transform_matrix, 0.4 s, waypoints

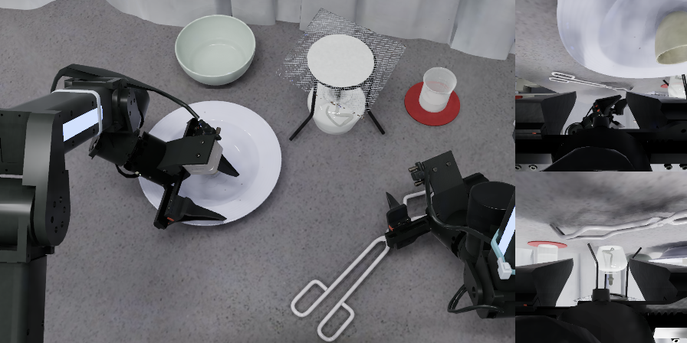R 431 -195 53, 80 34 -49, -40 92 0, 74. L 416 80 82, -19 -80 -57, 97 -23 1, 70. Camera 3 -3 877, 49 4 -87, 0 -100 -4
right matrix: -0.453 -0.396 0.799 0.431 -0.198 0.918 0.343 -0.195 -0.869 -0.003 -0.494 0.053; gripper: 0.074
left matrix: 0.138 0.973 -0.187 0.416 0.557 -0.233 -0.797 0.080 -0.819 0.006 -0.574 0.082; gripper: 0.070

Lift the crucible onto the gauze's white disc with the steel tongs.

right matrix: -0.470 -0.536 0.702 0.354 -0.299 0.845 0.444 -0.152 -0.831 -0.001 -0.557 0.059; gripper: 0.076
left matrix: 0.274 0.895 -0.353 0.376 0.551 -0.447 -0.705 0.045 -0.789 -0.001 -0.615 0.078; gripper: 0.074
